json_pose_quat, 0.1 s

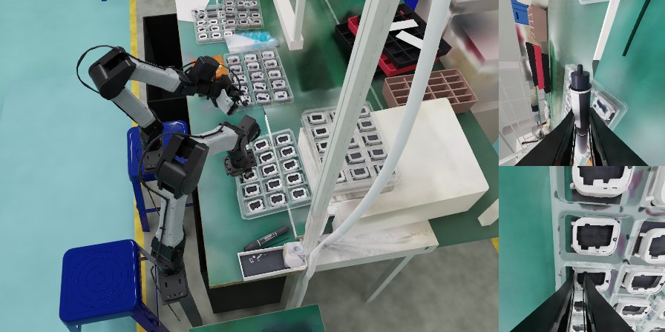R 287 22 27, 16 2 -99, 99 0 16, 15. L 340 303 103, 82 5 -56, -55 -18 -82, 19. Camera 124 -696 1204, 13 53 -84, 97 -25 0
{"right": {"position": [0.287, 0.022, 0.027], "rotation": [0.048, 0.703, 0.706, 0.064], "gripper": 0.015}, "left": {"position": [0.340, 0.303, 0.103], "rotation": [0.316, -0.688, 0.556, -0.343], "gripper": 0.019}}

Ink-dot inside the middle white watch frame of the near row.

{"right": {"position": [0.284, 0.018, 0.020], "rotation": [0.049, 0.704, 0.707, 0.050]}, "left": {"gripper": 0.000}}
